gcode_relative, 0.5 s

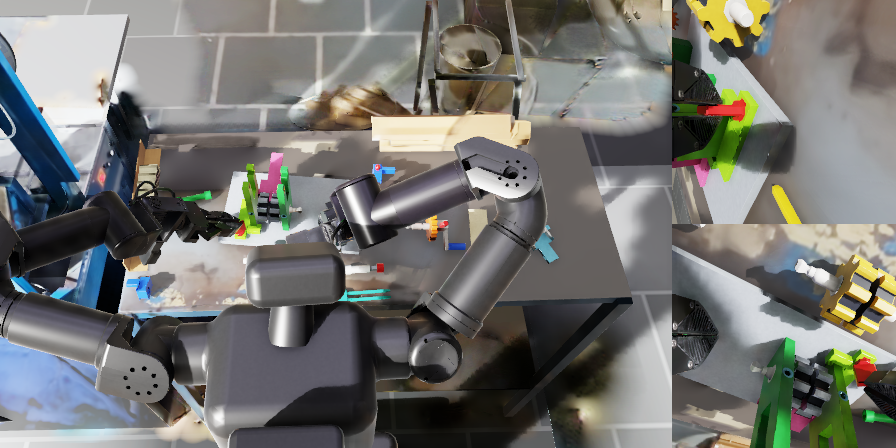R 387 -53 117, 53 23 -82, 75 32 58, 0. L 417 167 69, 35 -62 -70, 87 49 0, 10. Camera -323 -65 1276, 52 -1 -85, -2 -100 0

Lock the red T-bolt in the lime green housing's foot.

T2 G91 G1 X3.7 Y1.3 Z0.0 A-0.1 B0.3 C-16.8 S0.0
